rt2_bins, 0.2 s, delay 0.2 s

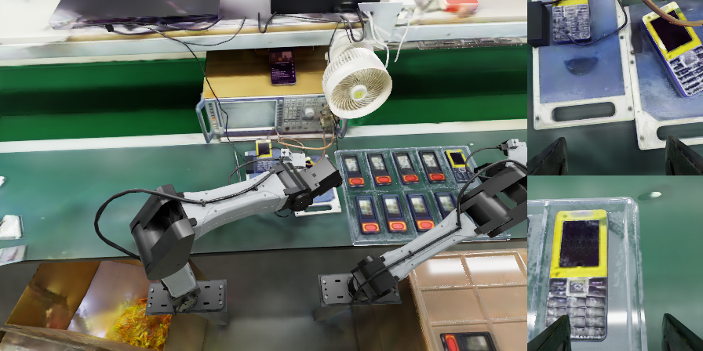R 316 -679 66, 66 2 -75, 0 -100 -3, 58. L 243 -55 145, 57 0 -83, -4 -100 -3, 62. Camera -129 16 842, 51 -1 -86, -4 -100 -2

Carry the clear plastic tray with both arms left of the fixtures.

0 128 128 128 128 128 128 105 128 105 127 128 124 129 94
